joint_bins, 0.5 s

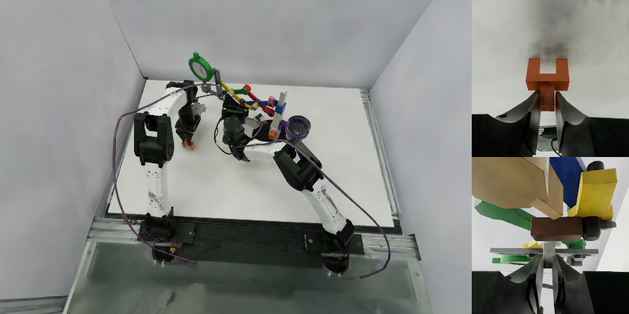R joints 51 139 95 49 55 87, 500 108 186, 99 -9 6, 6 1 -100, 12. L joints -6 125 103 -72 -1 10, 370 279 65, -6 2 -100, -27 -96 0, 16. Camera -159 42 930, 47 3 -88, 6 -100 0

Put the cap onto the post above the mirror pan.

128 128 128 128 128 128 0 140 85 83 193 155 144 0
